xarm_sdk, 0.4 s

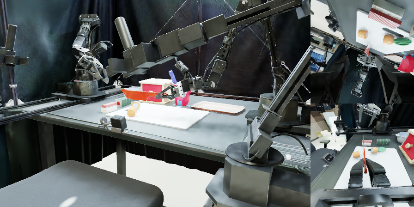R -97 -30 89, -26 93 -24, 96 25 -7, 4. L -140 222 144, -12 -84 -52, 92 10 -38, 50. Camera -985 -524 287, 85 48 -22, 50 -87 0
right.set_servo_cartesian([-97.3, -30.1, 88.8, -163.1, -75.4, 88.3])
right.set_gripper_position(57)
left.set_servo_cartesian([-140.1, 221.9, 143.9, -144.2, 50.0, 125.1])
left.set_gripper_position(670)

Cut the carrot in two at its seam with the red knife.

right.set_servo_cartesian([-103.7, -84.7, 79.6, -145.0, -72.6, 49.0])
right.set_gripper_position(0)
left.set_servo_cartesian([-140.0, 222.0, 143.8, -144.3, 50.0, 125.0])
left.set_gripper_position(682)
